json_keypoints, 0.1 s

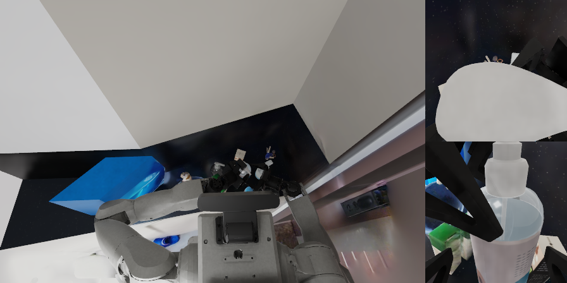R 391 -127 225, 45 86 -23, 89 -42 17, 88. L 402 -98 266, 54 -69 -48, -79 -62 1, 65. Camera 46 57 1301, 44 -1 -90, -3 -100 0
{"right": {"points": [337.2, -230.3, 252.4, 342.9, -104.1, 215.6, 439.3, -149.3, 234.1]}, "left": {"points": [336.8, -14.8, 323.4, 368.5, -124.2, 266.6, 435.0, -71.7, 266.0]}}

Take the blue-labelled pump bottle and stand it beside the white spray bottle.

{"right": {"points": [343.6, -223.3, 250.4, 349.7, -96.6, 214.1, 446.9, -143.1, 233.2]}, "left": {"points": [336.7, -14.8, 323.3, 384.3, -111.7, 266.4, 419.1, -84.2, 266.0]}}
